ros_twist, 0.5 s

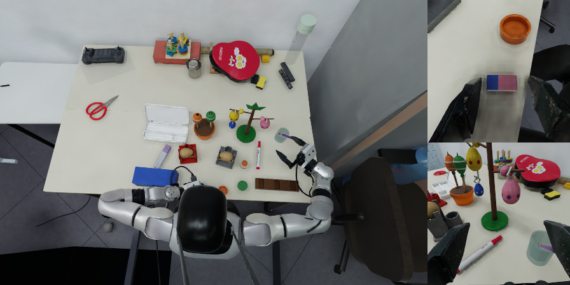R 324 -279 151, 69 71 -17, 72 -70 -1, 82. L 146 38 19, 19 -75 -64, -96 -27 2, 50. Camera -5 -18 1004, 35 2 -94, 6 -100 0

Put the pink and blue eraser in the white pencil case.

right_twist: {linear: {x: 0.000, y: 0.000, z: 0.000}, angular: {x: 0.00, y: 0.00, z: 0.00}}
right_gripper: {position: 0.083}
left_twist: {linear: {x: -0.001, y: -0.003, z: -0.006}, angular: {x: 0.00, y: 0.03, z: 0.00}}
left_gripper: {position: 0.000}
